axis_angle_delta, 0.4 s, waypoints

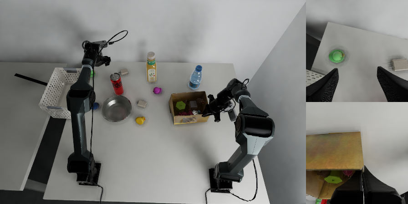R 287 -244 92, -7 42 -90, -99 -12 3, 3. L 566 346 123, 41 18 -89, 31 -95 -4, 73. Camera -167 -8 939, 52 3 -85, 5 -100 -1

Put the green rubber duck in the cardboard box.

right position: -0.2 0.0 0.1; rotation: 0.43 0.90 0.05 0.6; gripper: 0.0
left position: -0.3 1.7 -1.3; rotation: 0.61 0.49 0.63 3.3; gripper: 7.4
